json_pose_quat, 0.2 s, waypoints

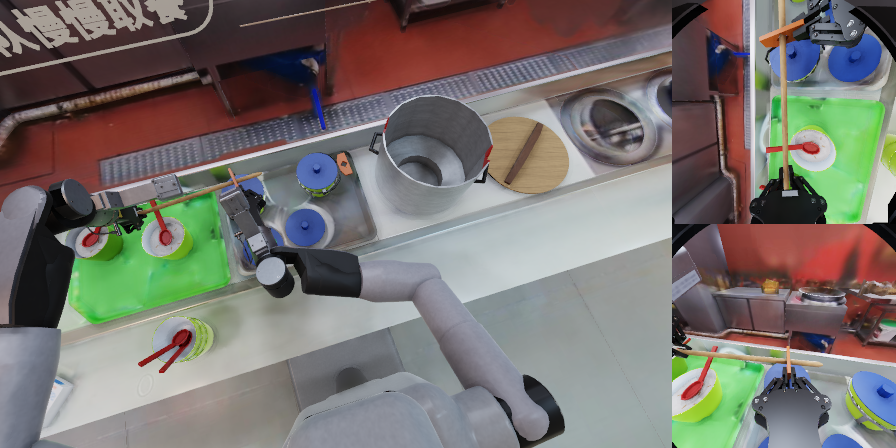R 578 121 152, 95 15 -26, 16 -99 0, 6. L 591 353 156, 36 2 -93, -93 -5 -36, 9. Camera 187 4 845, 32 -11 -94, -31 -95 0
{"right": {"position": [0.578, 0.121, 0.152], "rotation": [0.047, -0.790, -0.063, -0.608], "gripper": 0.006}, "left": {"position": [0.591, 0.353, 0.156], "rotation": [0.133, -0.713, 0.676, -0.127], "gripper": 0.009}}

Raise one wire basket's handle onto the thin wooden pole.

{"right": {"position": [0.577, 0.122, 0.152], "rotation": [0.048, -0.790, -0.065, -0.608], "gripper": 0.000}, "left": {"position": [0.591, 0.338, 0.154], "rotation": [0.125, -0.715, 0.678, -0.117], "gripper": 0.000}}
